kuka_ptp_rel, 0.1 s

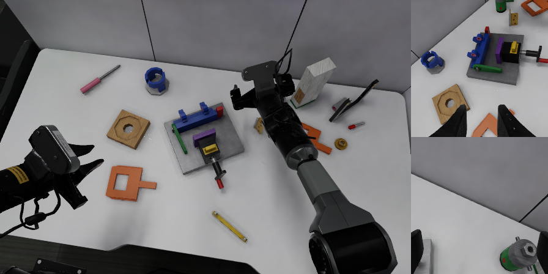R joints 25 118 -89 -26 14 17, 546 -103 188, 77 22 -60, 38 -91 16, 98. L joints -11 52 -52 -23 49 47, 253 196 313, 62 -40 -67, -67 -71 -20, 26. Camera 101 -46 870, 38 6 -92, 16 -99 0

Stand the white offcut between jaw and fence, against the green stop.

R: PTP_REL {A1 -1.70, A2 0.29, A3 0.08, A4 -1.26, A5 -2.77, A6 0.62}
R: GRIP(98.1)
L: GRIP(26.0)
